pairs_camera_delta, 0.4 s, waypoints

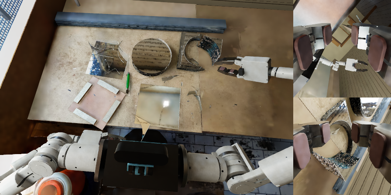R 486 -215 1009, -60 -27 76, -46 -65 -60, 51. L -149 308 987, 99 12 8, 0 -54 84, 51. Camera 1088, 1 -31 -95

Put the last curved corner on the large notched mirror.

R: position x=+0 y=+0 z=+0 grip=-1 | L: position x=+60 y=-33 z=+43 rotation rx=-22.6 ry=+0.3 rz=-18.9 grip=-1
